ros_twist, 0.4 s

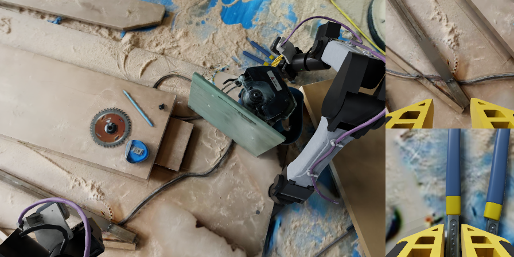R 323 -491 -2, 59 23 -77, 36 -93 -1, 10. L 246 233 205, 40 -3 -91, -8 -100 0, 28. Camera 152 1 769, 21 -16 -96, -62 -78 0

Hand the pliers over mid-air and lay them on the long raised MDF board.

right_twist: {linear: {x: -0.003, y: -0.002, z: -0.002}, angular: {x: 0.00, y: 0.01, z: 0.00}}
right_gripper: {position: 0.000}
left_twist: {linear: {x: 0.000, y: 0.000, z: 0.000}, angular: {x: 0.00, y: 0.00, z: 0.00}}
left_gripper: {position: 0.028}
